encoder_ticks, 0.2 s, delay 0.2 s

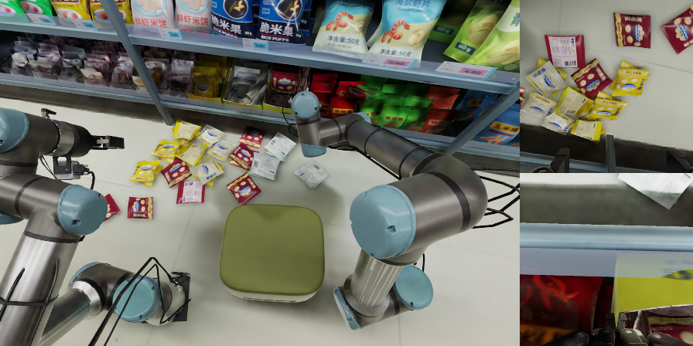R joints 105 -71 104 -164 -110 21, 670 -165 231, 69 -17 -71, 24 97 0, 3. L joints 72 -126 112 -103 -81 -15, 378 447 416, 48 1 -87, 1 100 2, 88. Camera -39 23 1003, 46 0 -89, -4 -100 -2
3241,1237,3232,186,795,2291,3,2871,615,3318,872,1127,1883,88

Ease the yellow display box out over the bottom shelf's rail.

3238,1228,3201,224,796,2289,3,2871,615,3318,872,1127,1883,88
